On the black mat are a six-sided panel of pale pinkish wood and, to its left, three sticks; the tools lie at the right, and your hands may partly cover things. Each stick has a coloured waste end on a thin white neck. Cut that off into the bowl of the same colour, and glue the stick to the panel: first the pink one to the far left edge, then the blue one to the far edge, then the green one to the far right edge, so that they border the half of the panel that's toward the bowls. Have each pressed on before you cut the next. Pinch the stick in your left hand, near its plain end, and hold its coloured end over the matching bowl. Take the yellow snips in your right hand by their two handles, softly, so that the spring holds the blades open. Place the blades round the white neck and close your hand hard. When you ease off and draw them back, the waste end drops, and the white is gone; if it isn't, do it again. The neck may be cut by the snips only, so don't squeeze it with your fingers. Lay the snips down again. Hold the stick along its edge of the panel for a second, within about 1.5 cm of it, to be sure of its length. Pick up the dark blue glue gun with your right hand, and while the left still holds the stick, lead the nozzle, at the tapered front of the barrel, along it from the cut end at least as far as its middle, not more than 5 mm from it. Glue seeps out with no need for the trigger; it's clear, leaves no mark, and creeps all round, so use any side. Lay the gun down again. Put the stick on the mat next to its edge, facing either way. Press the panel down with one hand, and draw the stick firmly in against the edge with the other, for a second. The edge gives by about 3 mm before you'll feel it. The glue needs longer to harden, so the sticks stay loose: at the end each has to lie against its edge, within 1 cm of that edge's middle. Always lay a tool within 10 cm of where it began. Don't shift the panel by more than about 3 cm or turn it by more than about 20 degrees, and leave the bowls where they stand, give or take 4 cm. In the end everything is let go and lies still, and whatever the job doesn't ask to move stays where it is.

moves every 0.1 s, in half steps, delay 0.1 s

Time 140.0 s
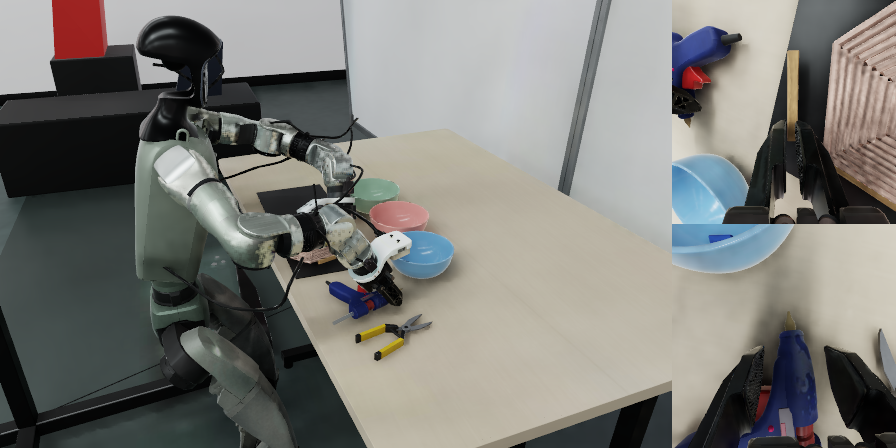C528 R525657465547583530552501415047e470603429 L501653498503589454450541576007e463603543

L502504509
L500502506
L501502502
hold
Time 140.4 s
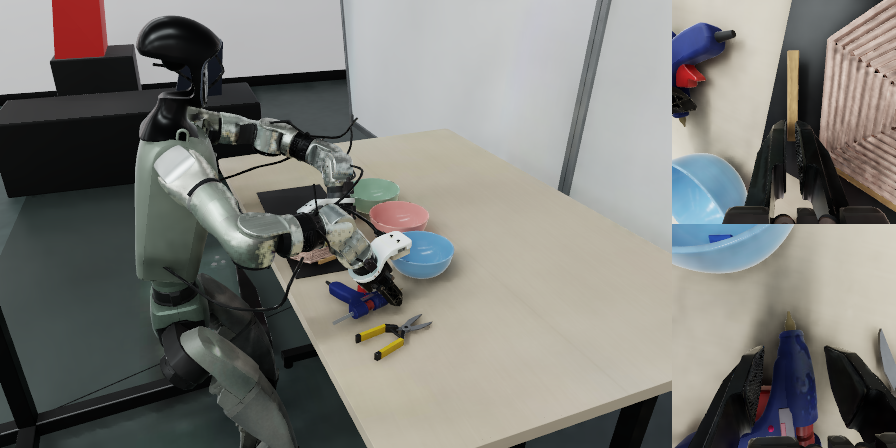C528 R525657465547583530552501415047e470603429 L501654499503589455449540576007e463603543

hold
hold
hold
R500496500 L499508498
R500492500 L498516499
